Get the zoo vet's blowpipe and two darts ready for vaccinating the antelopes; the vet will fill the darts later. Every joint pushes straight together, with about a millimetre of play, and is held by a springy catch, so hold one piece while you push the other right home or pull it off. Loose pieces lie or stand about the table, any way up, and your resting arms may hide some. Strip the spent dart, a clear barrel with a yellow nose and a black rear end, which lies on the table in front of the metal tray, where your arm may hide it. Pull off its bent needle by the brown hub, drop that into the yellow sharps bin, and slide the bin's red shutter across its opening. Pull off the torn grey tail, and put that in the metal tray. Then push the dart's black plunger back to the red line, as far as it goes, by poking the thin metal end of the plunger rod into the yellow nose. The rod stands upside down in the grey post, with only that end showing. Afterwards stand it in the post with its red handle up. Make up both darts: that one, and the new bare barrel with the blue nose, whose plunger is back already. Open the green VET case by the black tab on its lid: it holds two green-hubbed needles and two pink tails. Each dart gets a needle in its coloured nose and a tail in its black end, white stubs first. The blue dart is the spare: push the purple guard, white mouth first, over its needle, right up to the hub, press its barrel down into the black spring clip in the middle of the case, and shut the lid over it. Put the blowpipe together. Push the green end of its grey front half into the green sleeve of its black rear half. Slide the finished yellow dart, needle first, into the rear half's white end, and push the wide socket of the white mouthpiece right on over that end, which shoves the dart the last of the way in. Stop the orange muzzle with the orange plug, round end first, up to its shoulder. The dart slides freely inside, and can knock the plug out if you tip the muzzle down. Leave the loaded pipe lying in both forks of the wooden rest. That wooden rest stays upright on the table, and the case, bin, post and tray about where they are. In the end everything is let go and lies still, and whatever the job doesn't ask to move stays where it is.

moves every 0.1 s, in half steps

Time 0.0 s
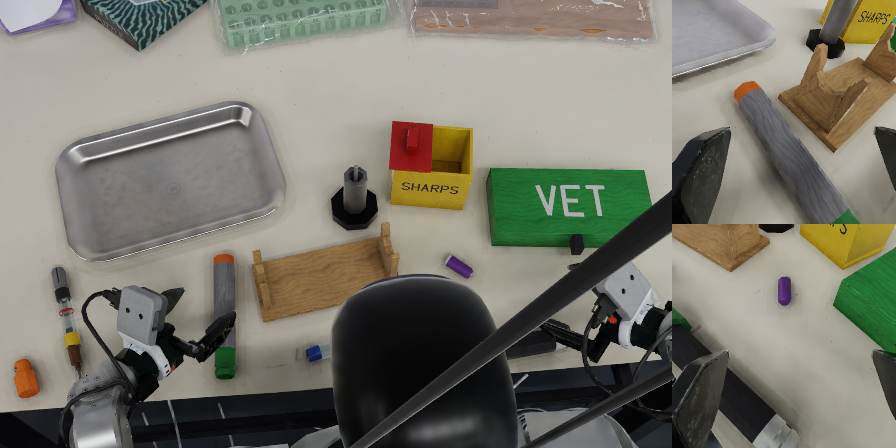C562 R563711335433547557564498577081e585687264 L458714336557530576582472450081e446698258

R493498493499492494500 L501488486496494502500
R483494486497486490500 L502476472492486503500
R472490475494474481500 L508454455486478505500
R465488467490468479500 L511442447481474506500
R474492476491476483500 L511456461486482505500
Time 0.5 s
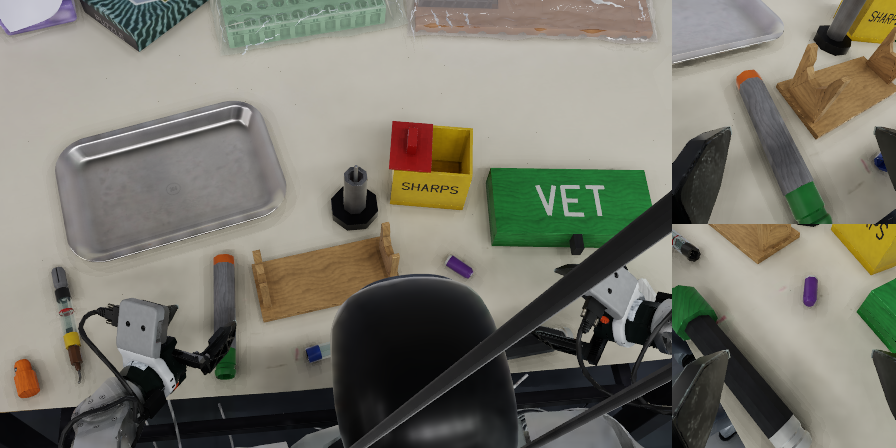C562 R558709332430555545551494586081e588683266 L459708329545539580589472464081e447695251

R472498475491474487500 L513468469481484508500
R470498473491468487500 L511478471475482512500
R464502471489458483488 L512490475468482517488
R464508471489458483488 L510506481466482519488
R466518473489458483481 L507530493468482519482e460462517
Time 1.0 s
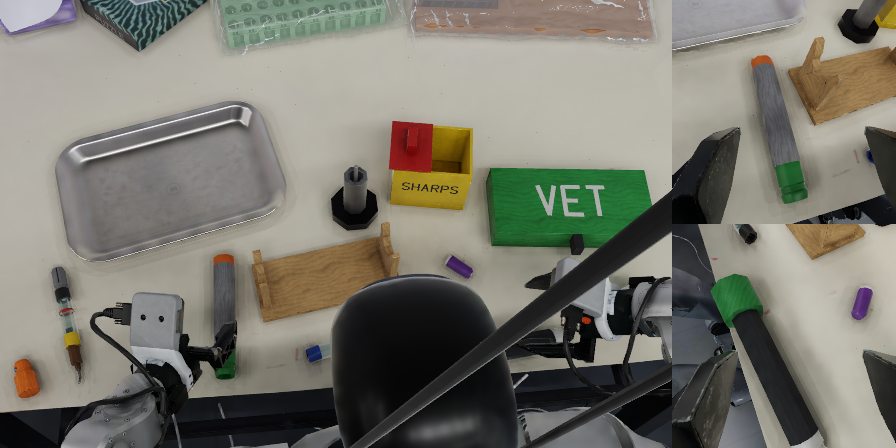C562 R551708326427565523526496596068e590679271 L460704325526558577596480482068e444694255

R468524475489458483487 L506544503472482518488e465462513
R474534480493458487481 L505556516483478517481
R481540482493462489487 L506556521489480515487
R487538485495470492493 L505552516493482513493
R491534489495478494500 L503544512495486514500
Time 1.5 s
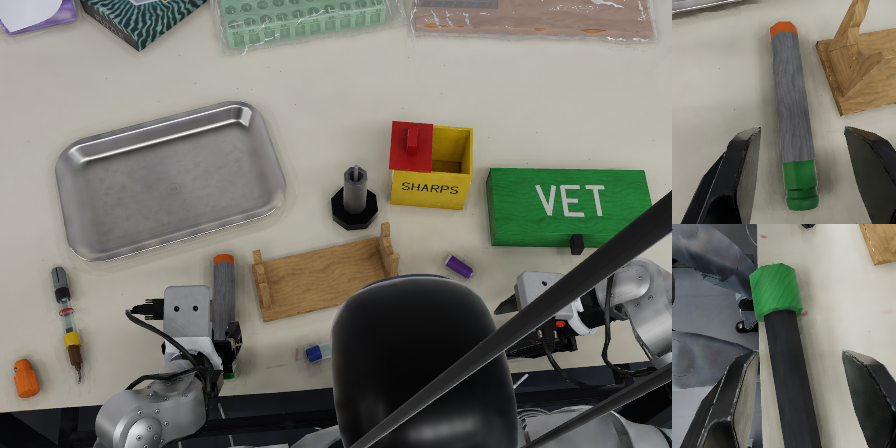C562 R545714323430571500497498600047e591679279 L461714329509568573600490497047e442693259

R495528494496482496500e500494520 L501538510497488510500
R496524496498486498500e500492518 L501530510499490510500
R498520496498488498500 L499524510499492508500
R494514497500490502500 L499520508499494506500
R496512500500492500500 L499520508499494506500
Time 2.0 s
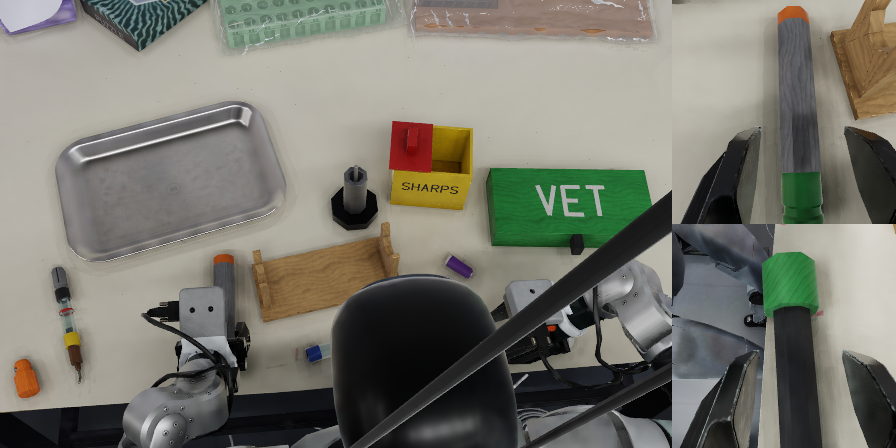C562 R544718322431572492488499599047e590678282 L461719330501568573600495503047e445698261

R496512500500492498500 L499518508499494506500
R496512502500492498500 L501518508501494506500
R498510502500494500500e501490514 L499514506500496504500
R502506500e503488508 L500508504e498498502
hold
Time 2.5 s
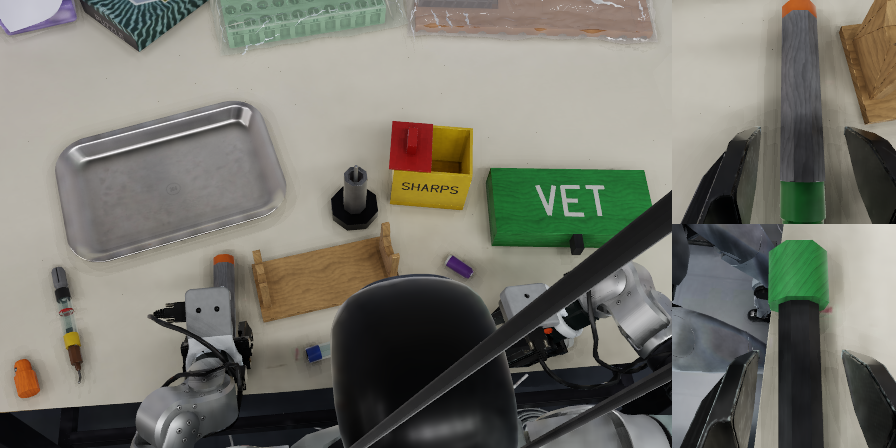C562 R544721321433573488482500598047e590678284 L461722331496568573600498507047e447700261

R496496502
R498498504
hold
hold
hold
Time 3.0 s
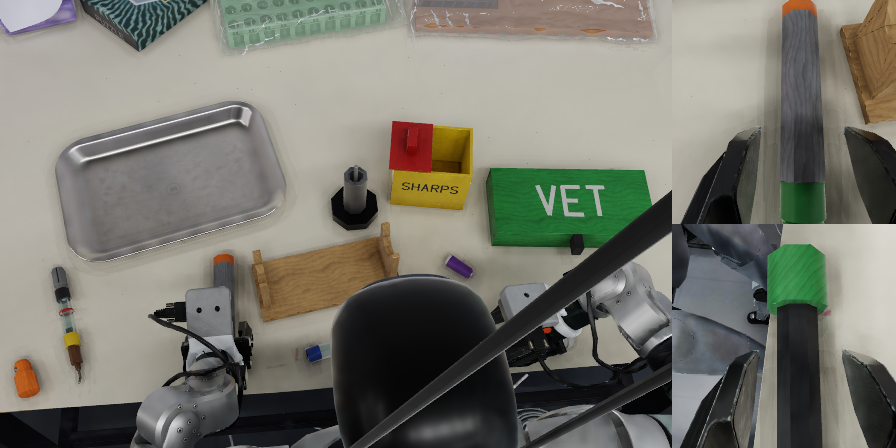C562 R544721322432572488482499598047e590678284 L461723332496568573600498507047e447699261

hold
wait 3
R494508497 L499506506
R488516495 L499512514502500502500
R483524492 L498516520
R483526492500498496500 L498518520
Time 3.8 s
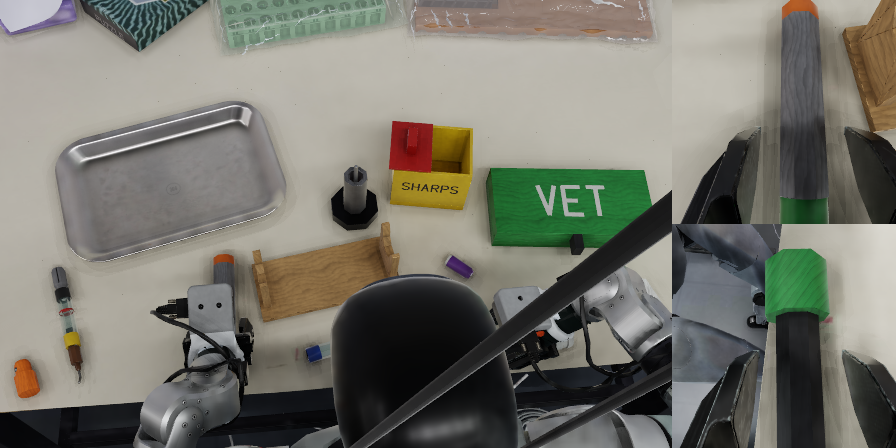C562 R541723321431571488483500599047e589680285 L461725334496568573600499507047e447700263

R484524495 L498518520
R484524495 L498518518
R486522495 L501516516
R488518495 L501514514
R490514495 L501510512
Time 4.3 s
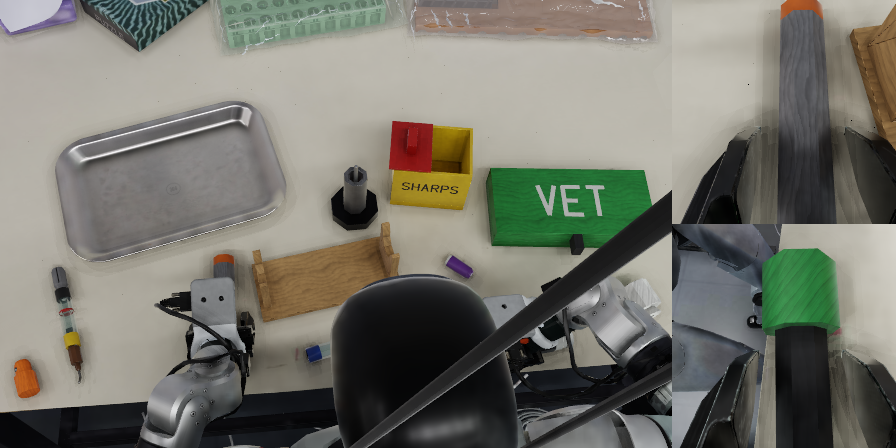C562 R538727320432572488483500599047e588682285 L461728337495568573600500507047e448701265

R490512495 L499508510
R494508497502498498460 L499504506502502500460
R498504498502498498460 L500500504502502500460
R500502498502498498467 L500498504502500500467
R498502498500498498474 L500500502502500500474
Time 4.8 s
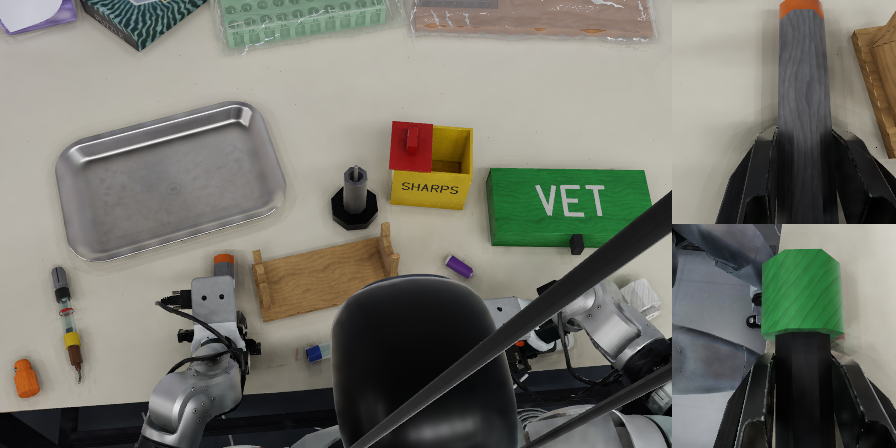C562 R537728320432572488483500599027e588683285 L461729338496568573600499506027e448701266

R500502498500498498474 L500498502502500500474
R500502498500498498474 L500498502502500500474
R500494498 L500492500
R500486500 L500484498
R500472500 L500470498
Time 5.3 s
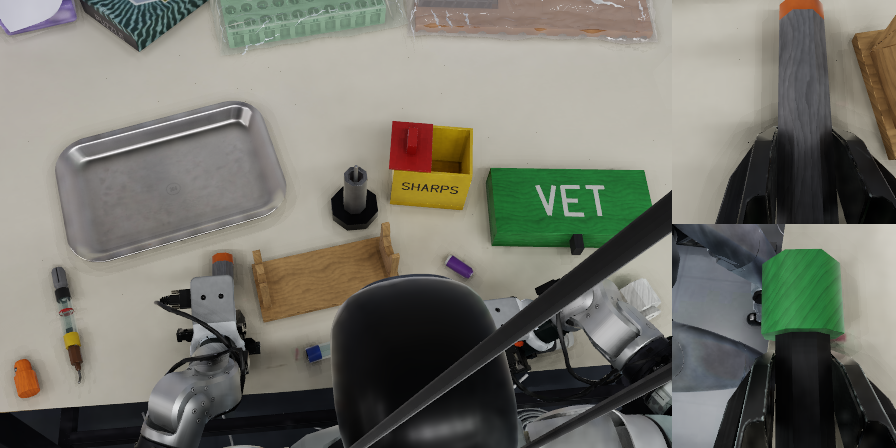C562 R537728320433573488482500598027e588683285 L461728338495568573600500506027e448701266

R500462500 L502460500
R498446500 L502448500
R498438500 L500442498
R498454500 L502458496
R498476500 L502480496
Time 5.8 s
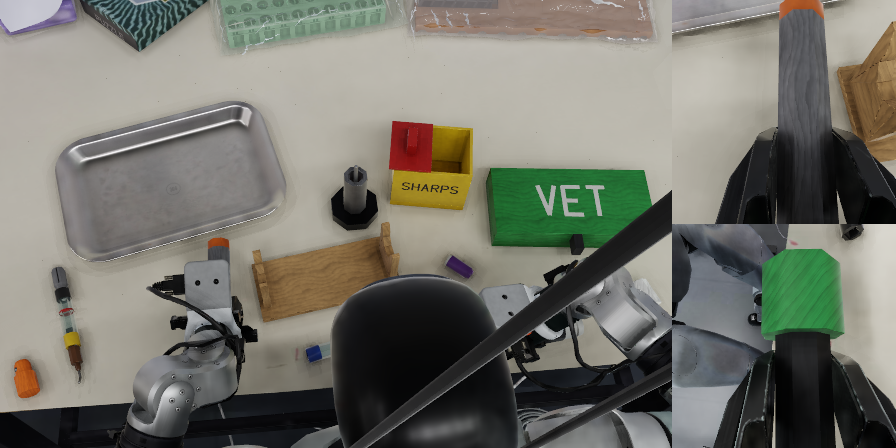C562 R538718320433574488482499598027e590678286 L461718338496567574600499506027e446700270

R498490500 L502496498
R500494502
R500496500 L500496502
L500496500
hold
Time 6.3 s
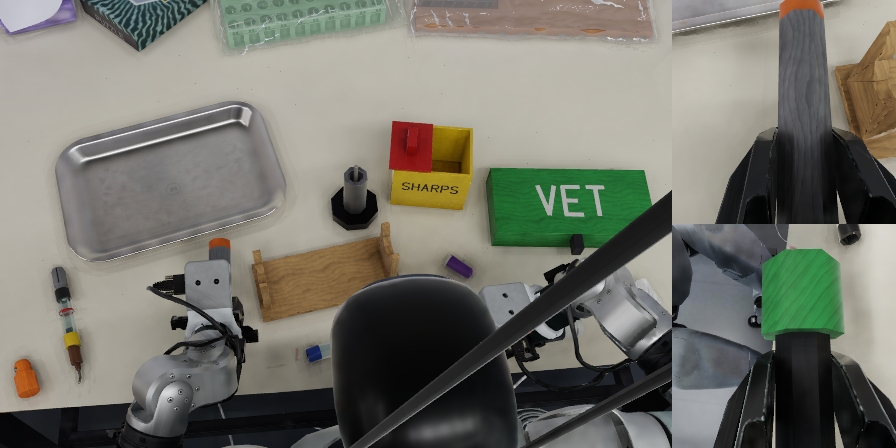C562 R537717320433573488482499598027e590678286 L461718338496567574600499506027e446700270

hold
hold
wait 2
R485494511496506504490 L499494514502496498490
R470488520493512507490 L498488526506492495490
R447482532487520511490 L496480546511486491490
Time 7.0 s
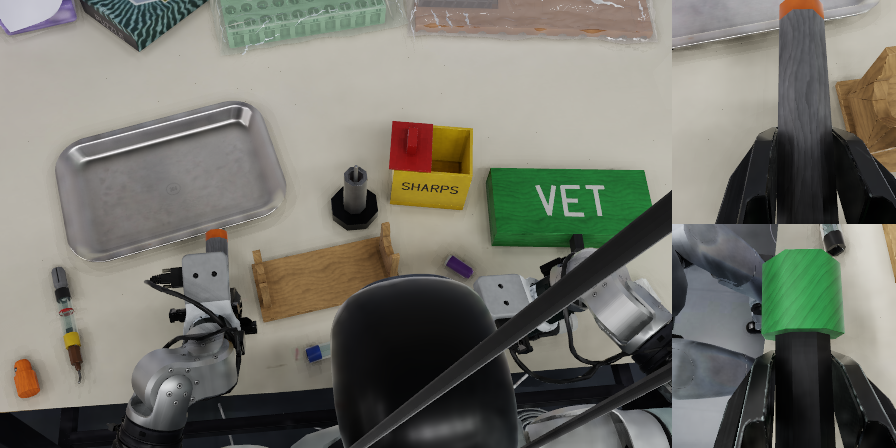C562 R535716322431572489485500599027e589678287 L461716340495566575600499508027e446700272

R437480535483526515490 L495476556513482487490
R449486528483520511490 L492478547511484491490
R452488526483522511490 L490478549511484491490
R445484533483524511490 L489474559513482489490
R449486530485520511490 L491478553511484491490
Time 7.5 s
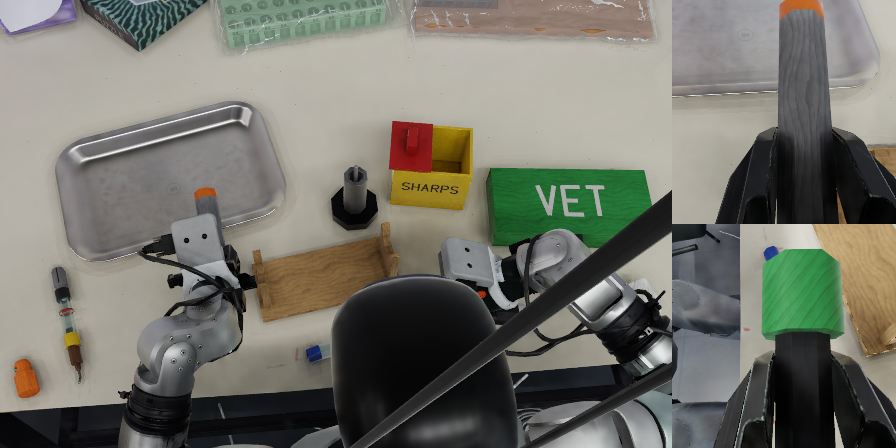C562 R523711329423563495501510600027e584683296 L460710352492558581598489518027e449700281

R449488532483522511490 L489478553511484491490
R445488535483526513490 L489472561513482489490
R451488530487520511490 L491474553511484491490
R451488532485520511490 L491476553511486491490
R444486541485524511490 L491472559513484491490
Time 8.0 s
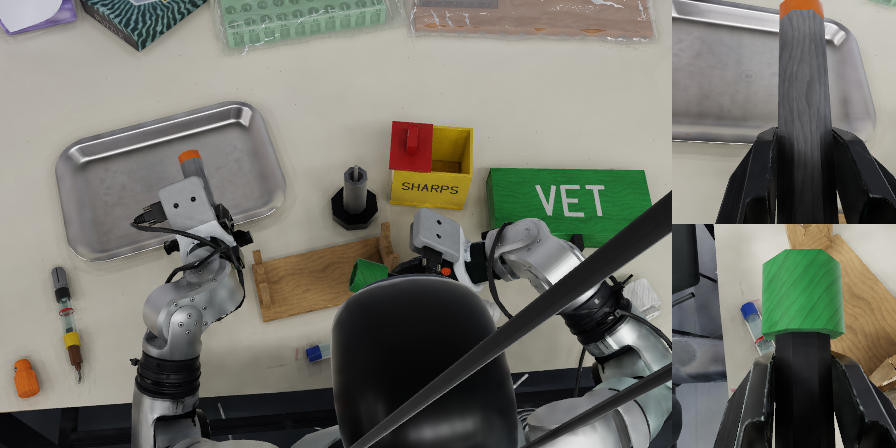C562 R511708337417555502517523596027e575688303 L457704364485552584594480529027e452699290

R449486534489520511490 L494474552513486491490
R451490536487522511490 L496476552513484491490
R444488541487524513490 L495470556515484489490
R447486534489518511490 L498472550515488491490
R449490536489520509490 L496476544515486493490
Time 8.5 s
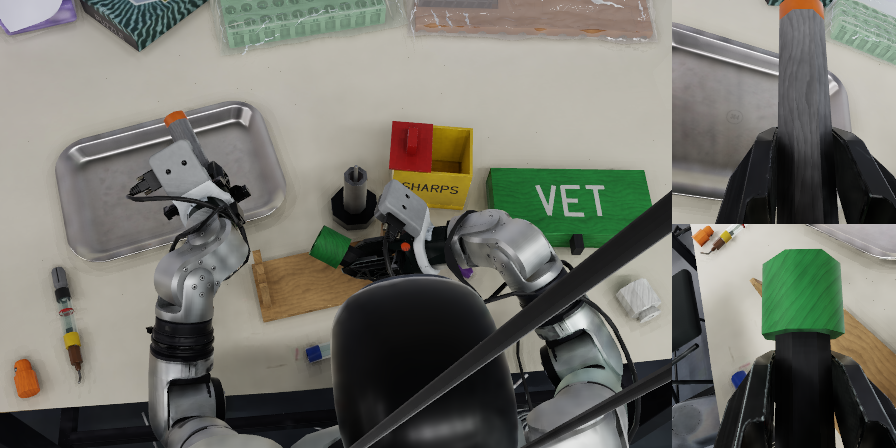C562 R500706345413549511530535589027e563693308 L455698375479545587588469537027e456697298

R440490539487524511490 L502472546517484491490
R445488529489518511490 L507472541515488493490
R453492532489518509490 L505476535513486493490
R453492532491518509490 L507478531514488495490
R443490529491516513490 L511476531515488493490
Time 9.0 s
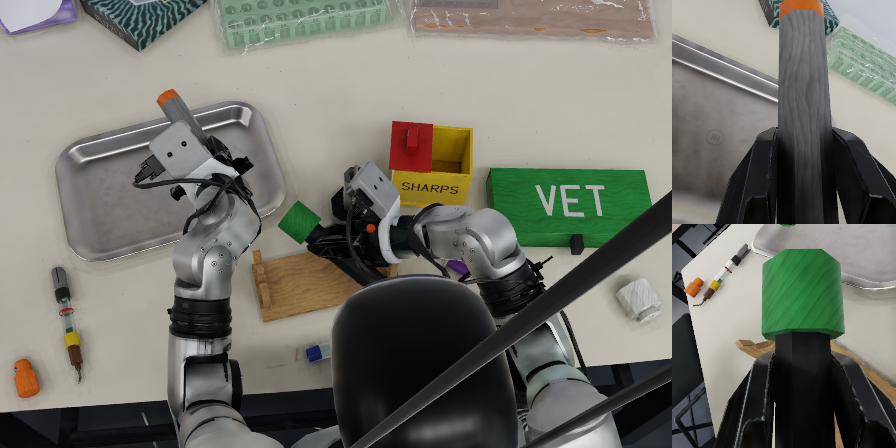C562 R489705352412542520540547578027e552695310 L455695382472540587580460544027e461695302

R464492523497510506490 L506480521512492499490
R468492519500508504490 L511480515510494499490
R469492515500508504490 L513482511510496499490
R465490513499508506490 L517482512510496499490
R469490513500506504490 L515482511510496499490
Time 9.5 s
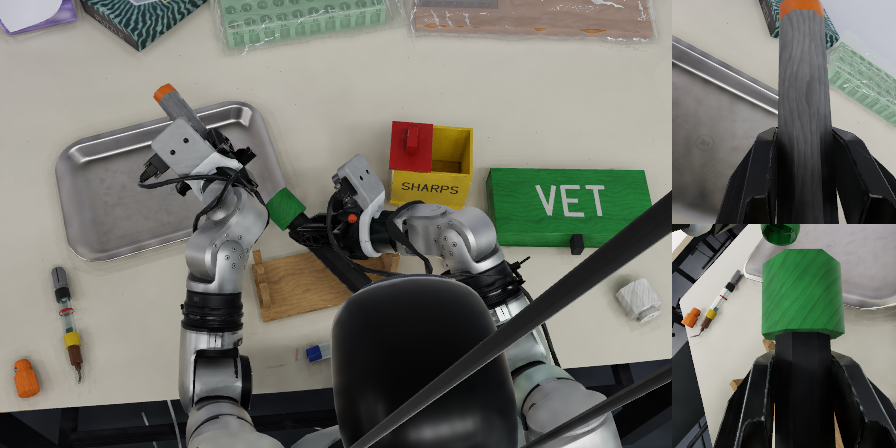C562 R484706356412540526545553572027e546695311 L456695384468537587576455547027e464695304

R471488512 L515482509510496501490
R471490508502502502490 L513482509508496501490
R473490506502502502490 L513480509508498501490
R471490506502502502490 L513482509508498501490
R476490504504500500490 L513482507508500501490
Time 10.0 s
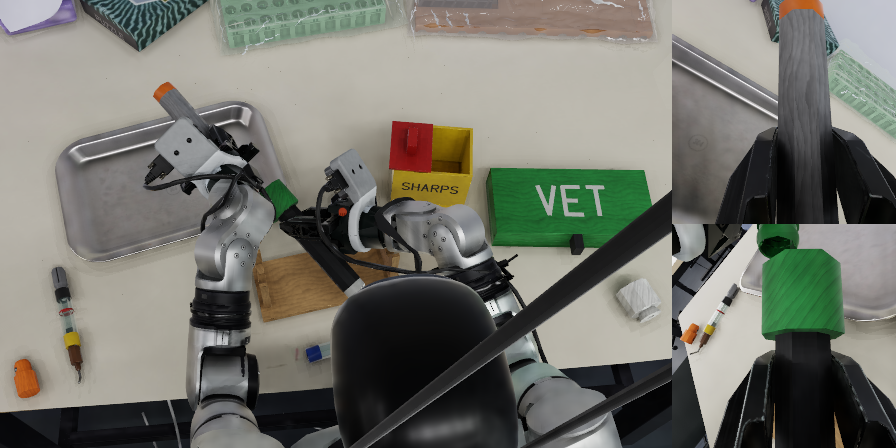C562 R481706359412539529547557568027e543694311 L456694385466535587573452548027e465695304

R478488500 L513482507506500503490
R482488498506498501490 L513482507506502505490
R484486497506496501490 L513484507506502505490
R482486494506496501490 L514484505506502505490
R483488492506494499490 L510488505
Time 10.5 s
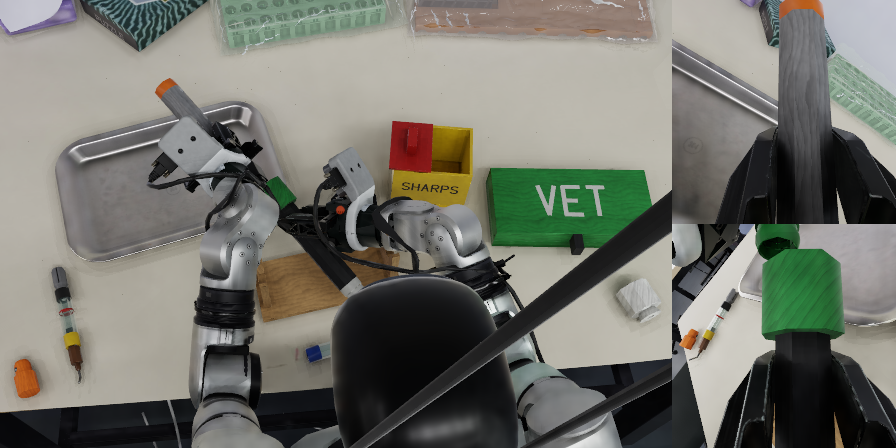C562 R481706359413538530548557567027e542694311 L457693385465533587574452548027e466695305

R484488495506494499490 L508490503
R486492495506496499490 L504494502
R492496495
R496496500
hold
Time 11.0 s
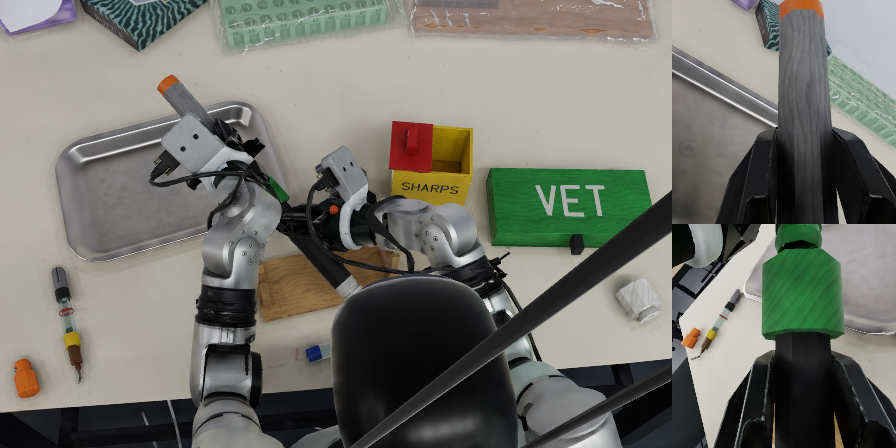C562 R479704359412538529547555570027e541694311 L458692386465532588574452547027e466695305

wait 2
L504502496
L506504495
L507506491498500500490
L505512488
L507512489
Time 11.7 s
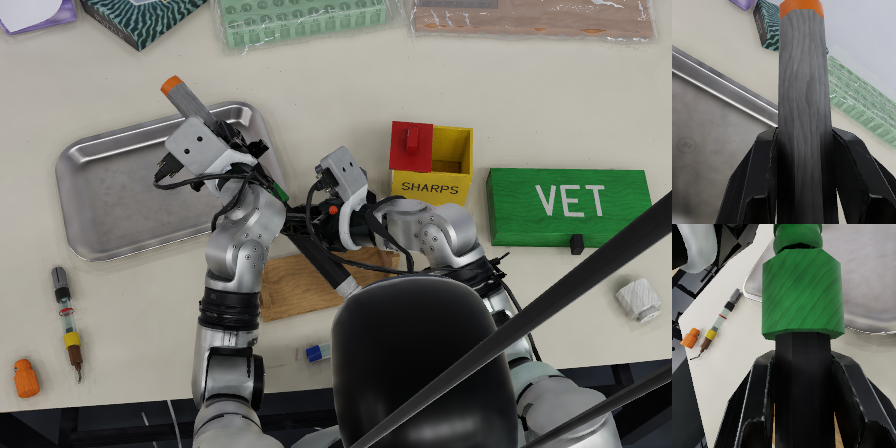C562 R479704359412538529547555569027e541694311 L459692385465531588574452546027e467696304

L509514489
L507512489
L505512486
L516516479496498498490
L524520474
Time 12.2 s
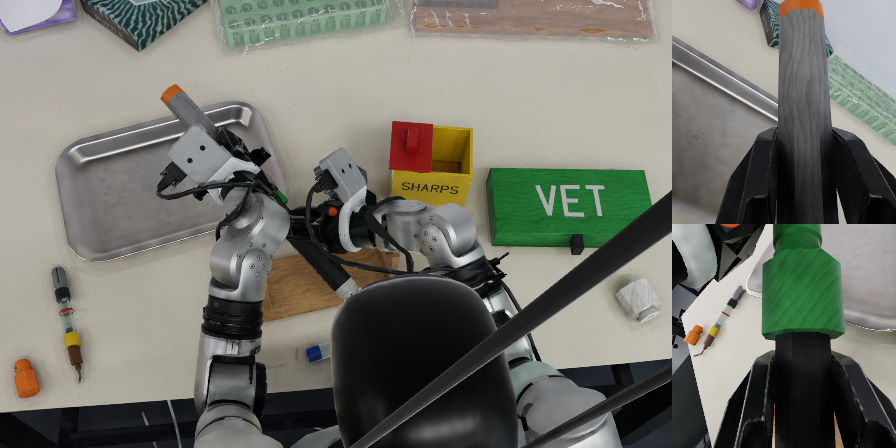C562 R478705357412538527545556570027e541694311 L459693382462531587573452549027e467697303

R504500504 L528518478
R503496510 L535516485498508500490
R505494516504506500490 L541516490496512500490
R504494518504506500490 L545518488496512498490
R504492520506508501490 L551520488494512497490
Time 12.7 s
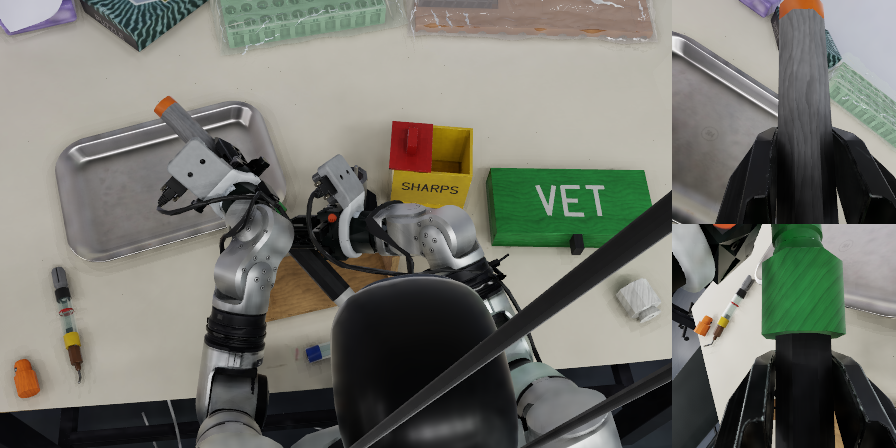C562 R478705356411538525544558569027e541694311 L460694379460530587572452550027e468700300

R504490522508510499490 L553522487494514495490
R501492506 L525518486496504498490
R501492510 L523516488496504498490
R501492512506504503490 L527516490496506498490
R501492514506504503490 L527516492494508497490
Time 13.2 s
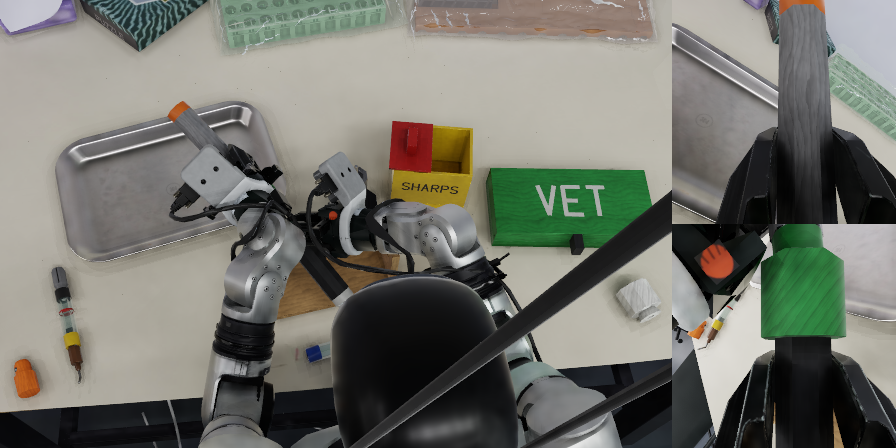C562 R478705356411539525544557569027e541694311 L462694377461530587573452549027e469701299

R501492514506506503490 L529516494494508497490
R501490516506506503490 L526514500494508497490
R503490516506506501490 L522512506494510497490
R503490516506506501490 L520512506494510495490
R503492514506506501490 L520514504494508495490
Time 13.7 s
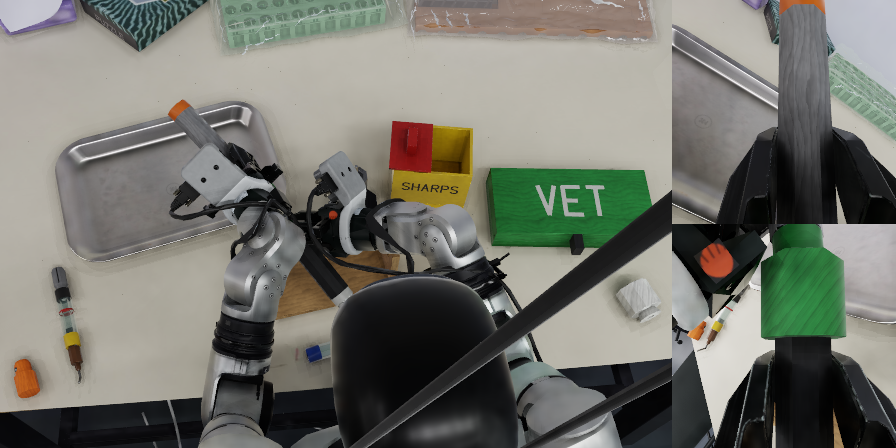C562 R478705357411538525544557569027e541694311 L462694377461530587573452549027e469701299

R503492512504506500490 L520514502494506495490
R501492512504504500490 L518514500494506497490
R501492512 L518514500494506497490
R501492510 L518514498494506497490
R501492510504504502490 L518514498494506497490
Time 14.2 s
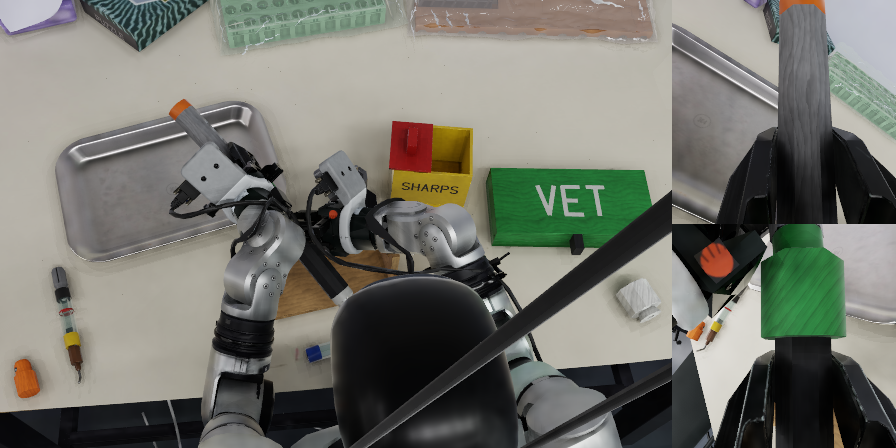C562 R478705357412539526545557569027e541694311 L462694378461530587573452549027e469701299

R501492510504504502490 L518514498496506498490
R501492512504504502490 L518514500496506498490
R501492510504504502490 L518514500496506498490
R501492510504504502490 L518514498496506498490
R501492510504504502490 L518514498494506497490
R501492510504504500490 L518514498494506497490
R501492510504504500490 L518514498494506497490
R501492510504504500490 L512508495498504498490
R501492510504504502490 L507504491500500500490
R501492510504504502490 L511506487
R503492512504504502490 L517510485
R503494514504506500490 L521516484
R503494516506506501490 L527518484
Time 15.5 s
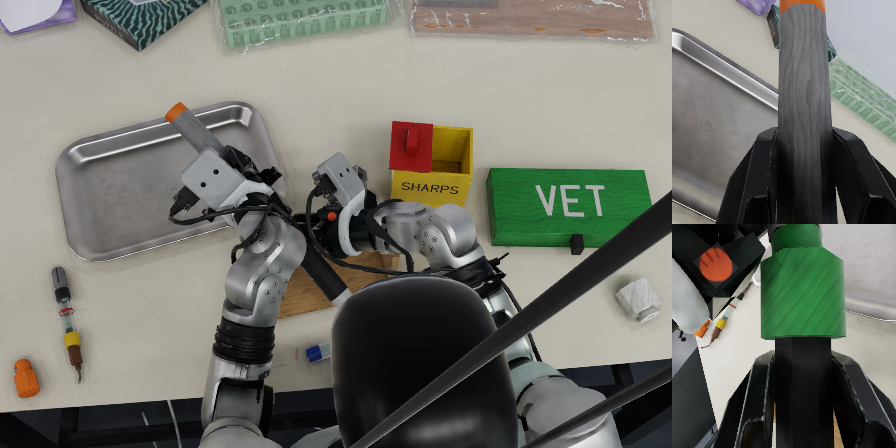C562 R478705355411539523543558570027e541694311 L461693376459528587573453550027e469701298

R504494518506508501490 L531520485496504498490
R504492520506510501490 L535522485494506495490
R506492523508510501490 L537522487494508495490
R506488527508512501490 L537520491494510495490
R506488529510512501490 L539518493494510495490
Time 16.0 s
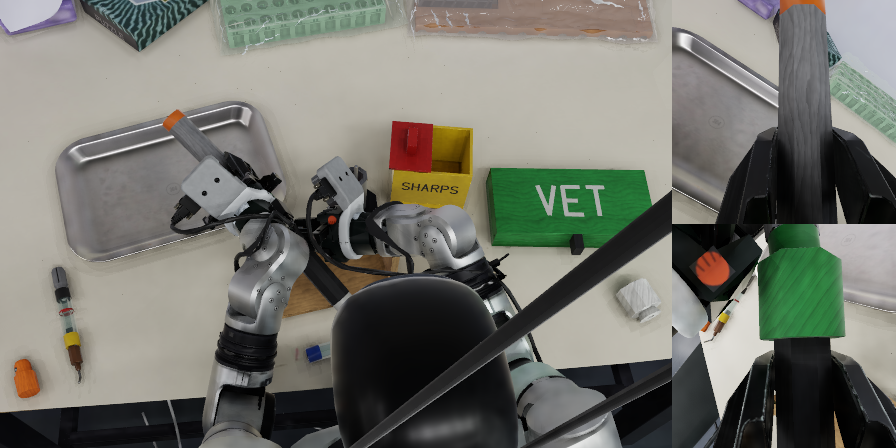C562 R478706354410539521542559569027e541694311 L461694374456527586572453551027e469702297

R506488529510512501490 L539518495494510495490
R505486531510512501490 L534516499494510495490
R505488531510512501490 L530514505494512495490
R506488529510512501490 L527514508492512495490
R504488528510512501490 L528514506492512495490
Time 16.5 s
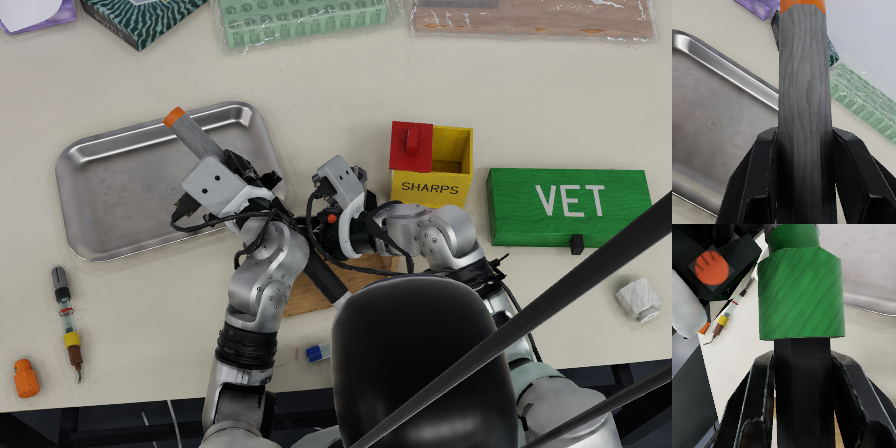C562 R478706355411539522542558570027e541694311 L461693375457527586572452551027e469702297

R504488524508510501490 L526516502492510495490
R506490525508510501490 L526516500494508495490
R504490522508510501490 L526516498494508495490
R504490522508510501490 L526516498494508495490
R504490522508510501490 L526516498494508495490
R504490522508510501490 L526516498494508495490
R504490522508510501490 L526516498494508495490
R504490522506510501490 L526516498494508495490
R504490522506508501490 L526516498494508495490
R504490522506508501490 L526516498494508497490
R504490522506508501490 L526516498494508495490
R504490522508510501490 L526516498494508495490
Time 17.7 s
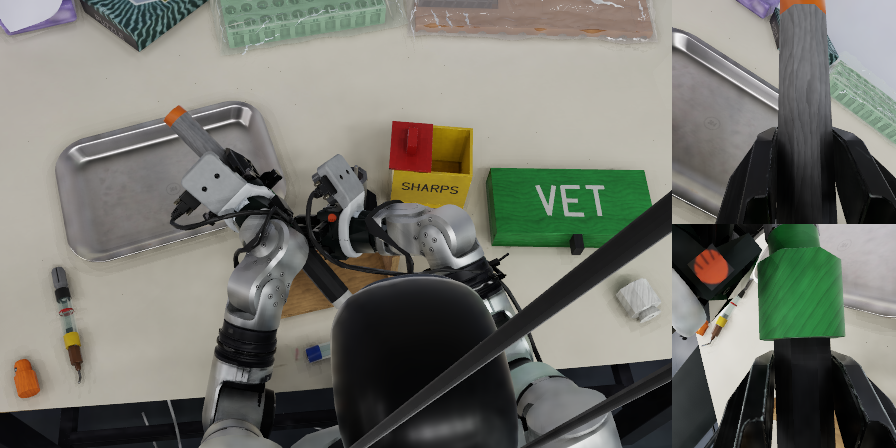C562 R478706355411539523543558569027e541694311 L461694375458527586572452550027e469702298

R504488522508510501490 L526516498494508495490
R504488522508510501490 L526516498494508495514
R504490522508510501490 L526516498494508497505
R504490520508508501490 L524516498494508497500
R500496500 L500512496
L498512496
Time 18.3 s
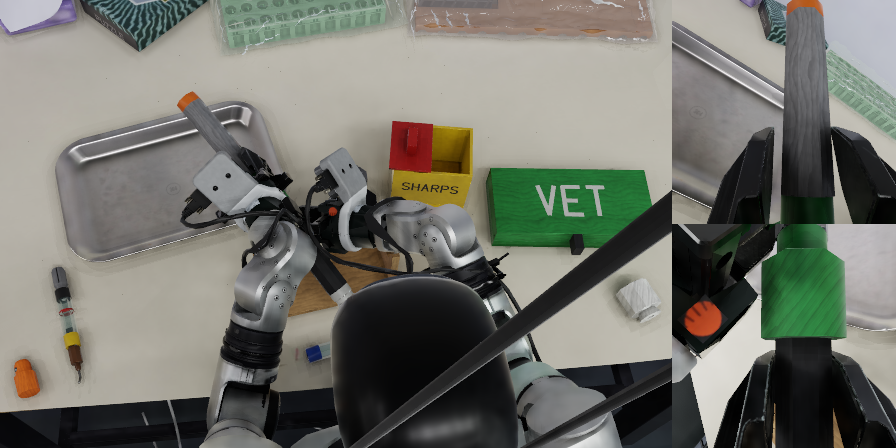C562 R479705358412538529547555569027e541694311 L466694375462528588574452547032e470702298

L498512496
L498510498
R500494502 L492502499
R500496502 L488498501500496502500
R500494502 L482494502
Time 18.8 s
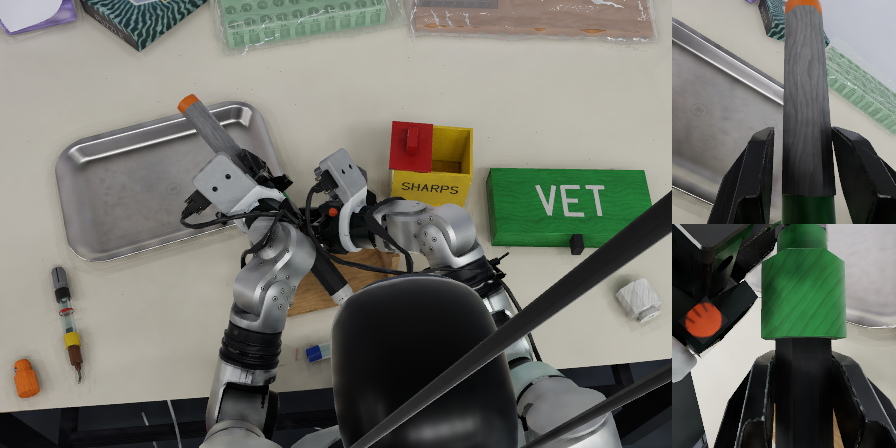C562 R479705358412539528547555569027e541694311 L466695375463529588574452547032e470702297

R500494502 L478492502502492502500
L474490502504492502500
L472490502504490502500
L474490502504492502469
L476492500502492502469
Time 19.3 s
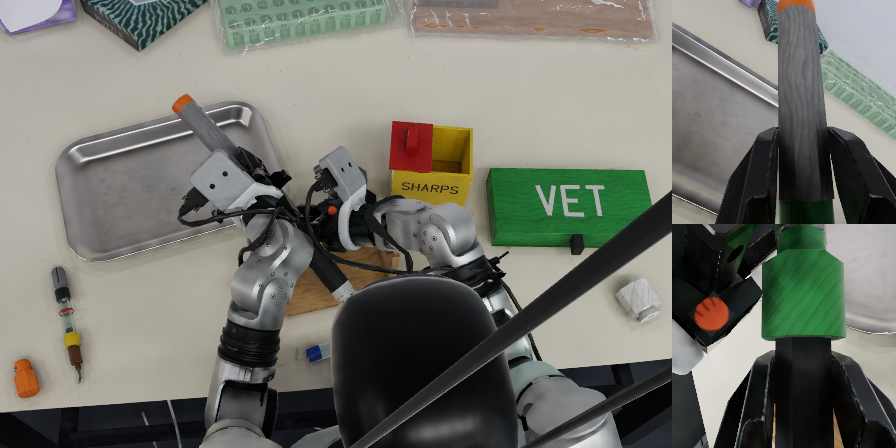C562 R478704358412538529546555570027e541693311 L465694376463528588574452547027e470702298

L476494500502492502474
L476494500502492502474
L476494498502492502474
L476494498502490504490
L476494498502490504490
L476496498502490504490
R500504498 L476496498502492502490
R500504498 L476496498500492502490
R502504498 L478496498500492502490
R502504498 L478496498500492502490
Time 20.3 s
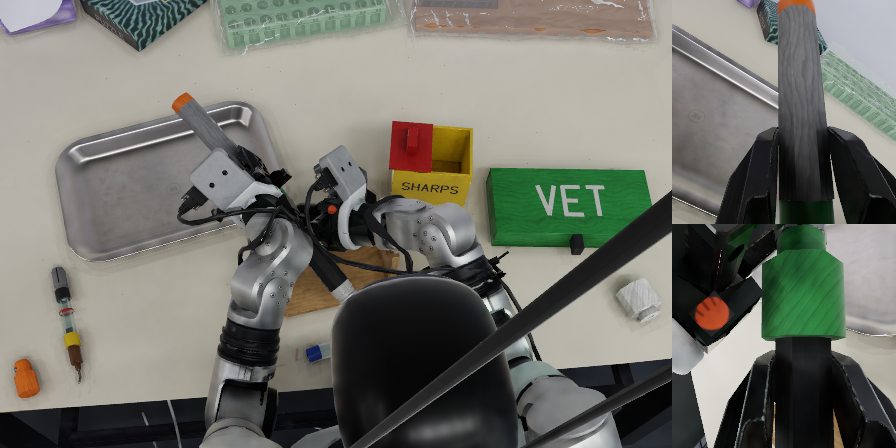C562 R478704359412537529546554570027e541693311 L465694376463528588574451547027e470702298

R502504498 L478496498502492502490
R502504498 L478496498502492502490
R502504498 L478496498500492502490
R502504498 L478496498500492502490
R502504498 L478496498500492502490
R502504498 L478496496502492502490
R502506498 L490500495500496502490
R502506498 L499502494500498500490
R502504498 L507504493500500500490
R502506498 L509506491
R502504500 L513506489
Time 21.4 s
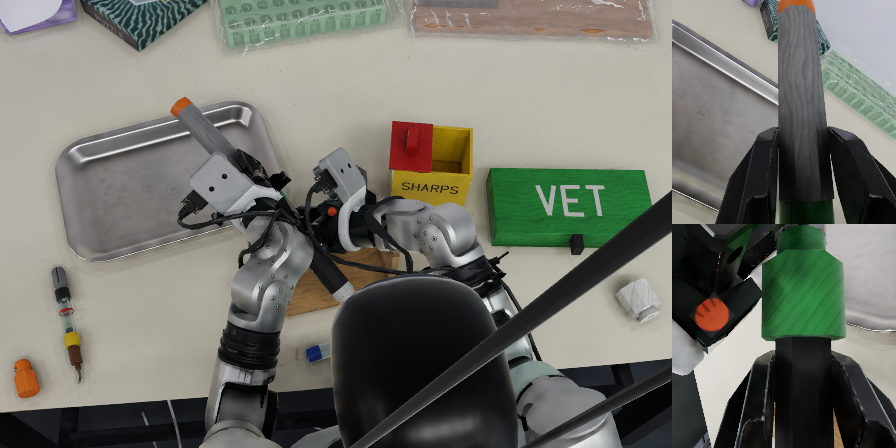C562 R478704358412538527545555570027e541693311 L465694375462529588573451548027e470702297

L513502491
R501498506 L512500495
R501498506 L510500497
R501500506 L510502499
R501500506 L508498503
R501500506 L503496506
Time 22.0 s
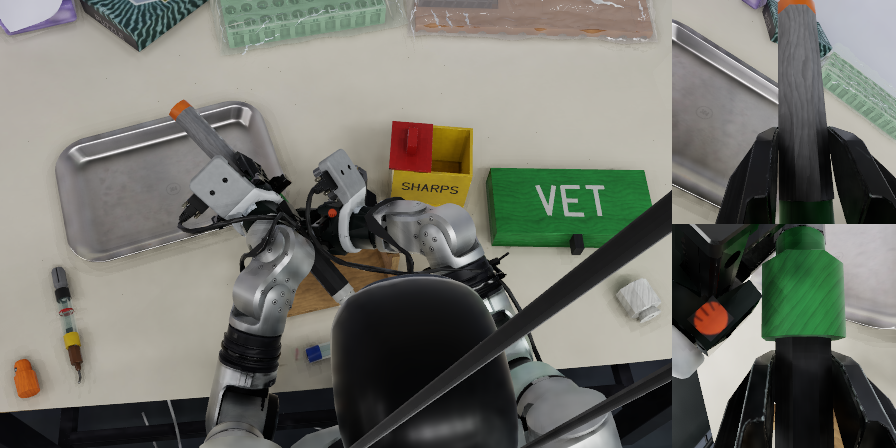C562 R478704357411538527545556570027e541694311 L465694374461528588573451548027e470703297

R501500506 L501496510
R502500504 L501496510
L499498506
L498498502
L498496502
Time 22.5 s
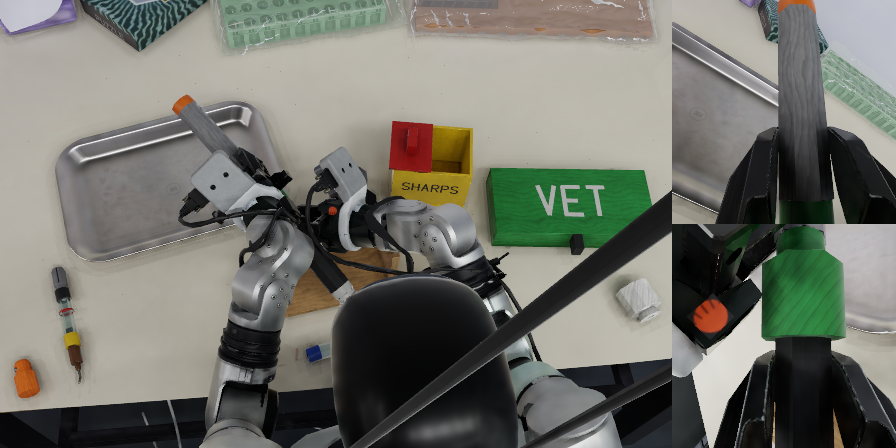C562 R478704358412538529546555570027e541694311 L465694376463528588574452547027e470702298

L498496502
L498498502
L496496500
L498498500
hold
L498496500
hold
L498498500500500500514
L498498500500500500505
hold
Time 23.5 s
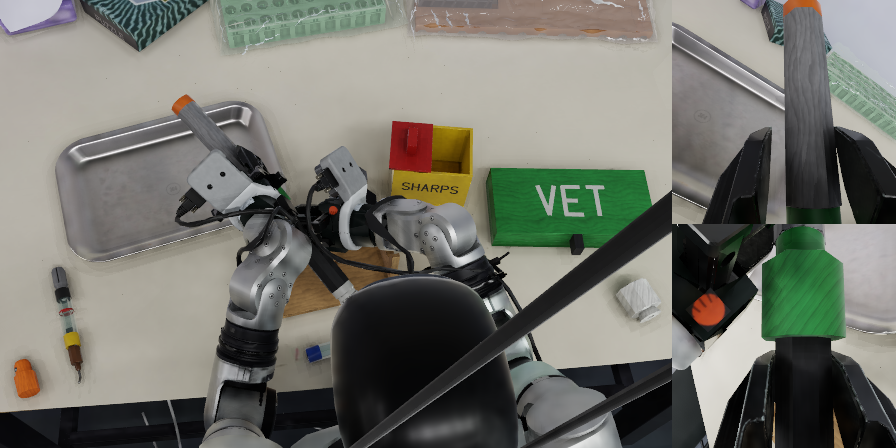C562 R479704358412538529546555570027e541693311 L464694376462529588573452548033e469702298

L506500501
L506500501
L506500501
L504500500
L503500508492508497500
L503502514486514495500
L500504518483518492500
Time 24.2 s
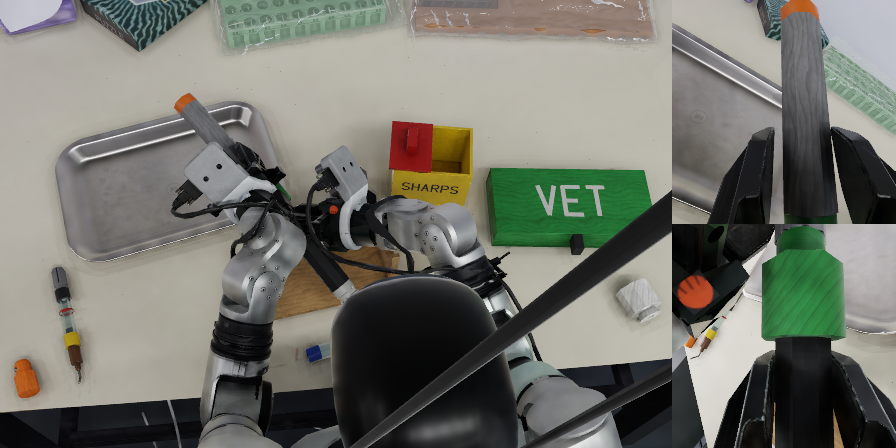C562 R479704359412538529547554570027e541693311 L464693377466533588575453547032e468700300

L503506516481520492500
L503506516481520492500
L505504516481520490500
L503506512487514493500
L503504506492508495500
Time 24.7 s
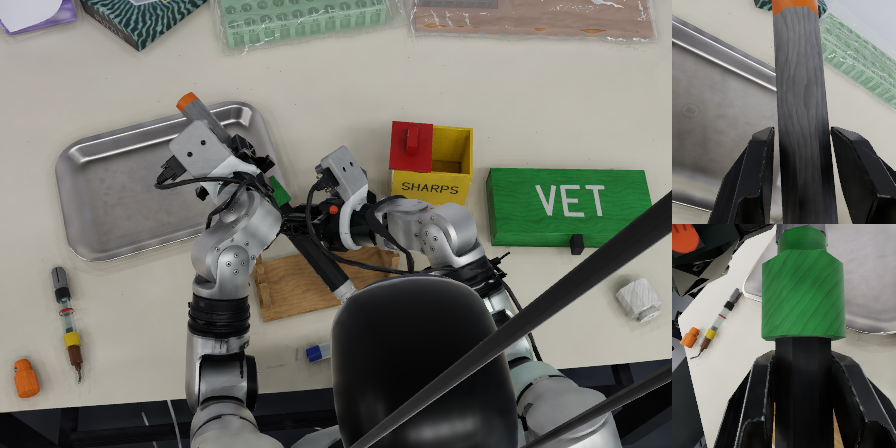C562 R479704359412538529547554570027e541693311 L463694380477544587578455544031e465696304

L506502503
L506498503500504498469
L506496503500502498469
L504498502500502498473
L502498502500502498474
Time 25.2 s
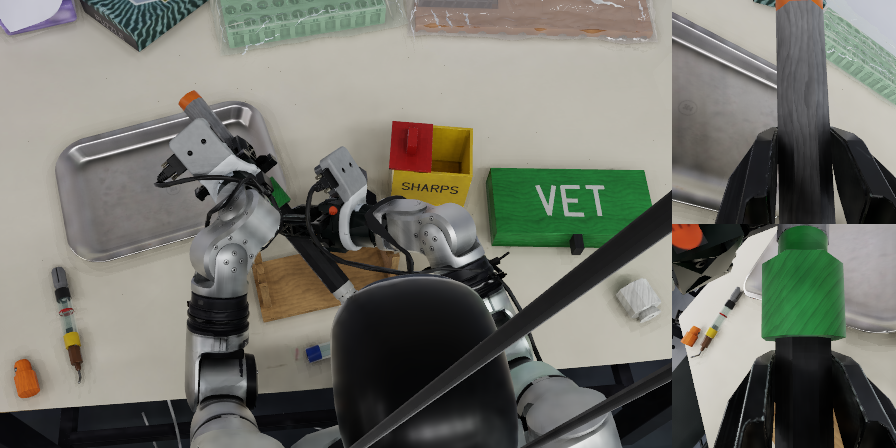C562 R479704358412538529546554570027e541693311 L464694380479545587578454543027e465695304

L502500500500500500474
hold
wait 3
L500496498504498502490
L498492498509496507490
L498490496513494507490
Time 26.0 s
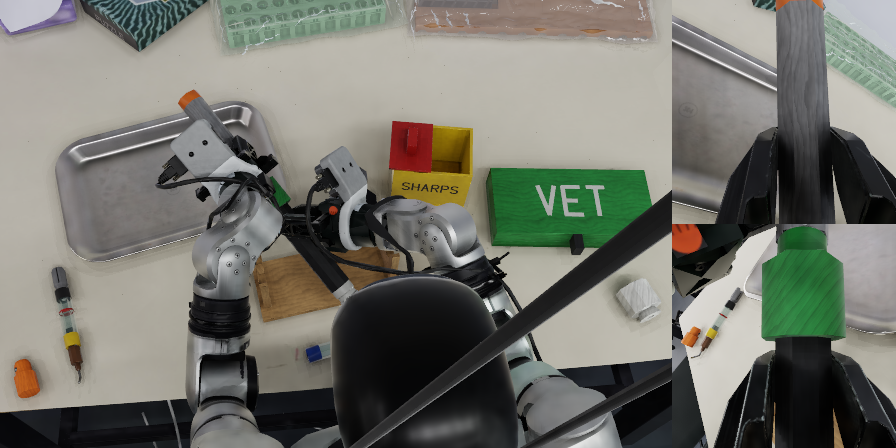C562 R479704359412538529546554570027e541693311 L464694380477543587578455543027e465696303

L501490494513494507490
L503494492510496505490
L507500491
L509504489
L509506489
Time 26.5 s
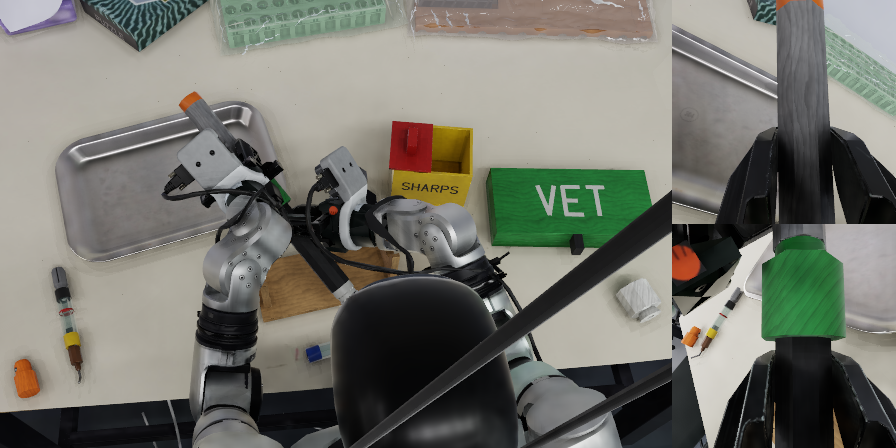C562 R479704359412538529546555570027e541693311 L465693379474538589578455542027e466698302

L511506487
L515508487
L517510485
R501500506 L519510486
R501498508 L521510488
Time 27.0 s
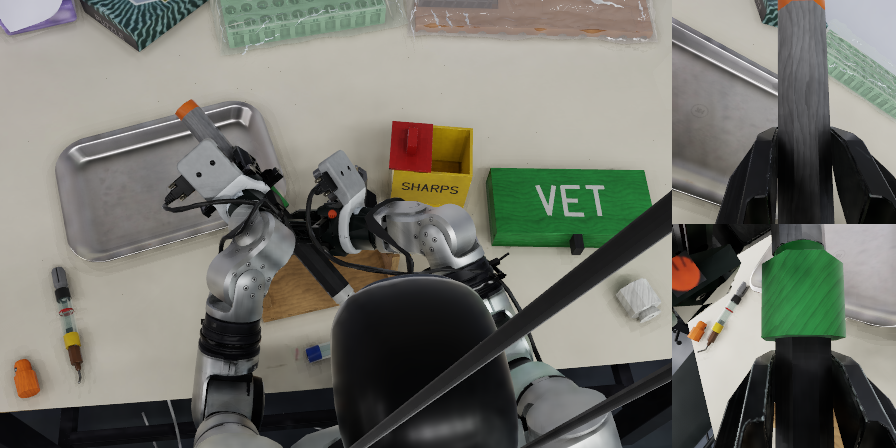C562 R478705357411538526544556570027e541694311 L464693376470537588577454545027e466700300

R503498512 L525510492498506500490
R505498514502506500490 L526510496498508500490
R505496514504506500490 L526510496496508498490
R505496514504506500490 L522506502496508498490
R505496516504506498490 L518504506498508498490
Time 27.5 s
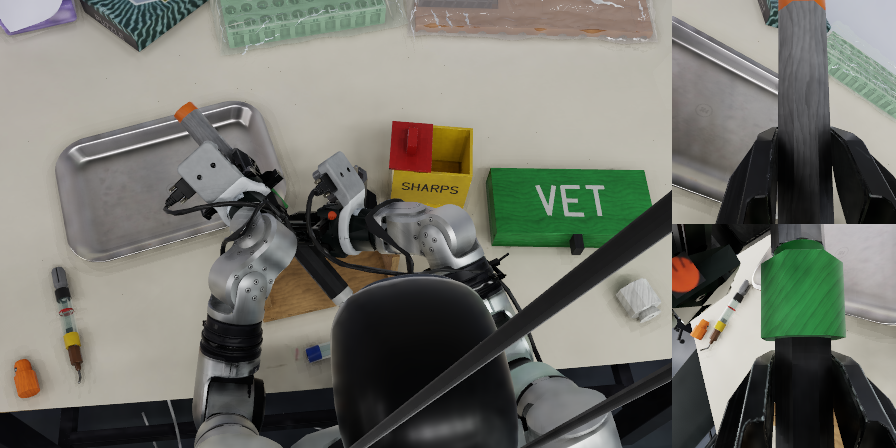C562 R478705356411538525543557570027e541694311 L464694375469537588577455546027e467700299

R505496516504506498490 L517504508498510498490
R505496514504506498490 L518506504498508498490
R503496512504506500490 L516504501498508498490
R503494510504504500490 L514502501498506498490
R503494510 L516502501498506498490
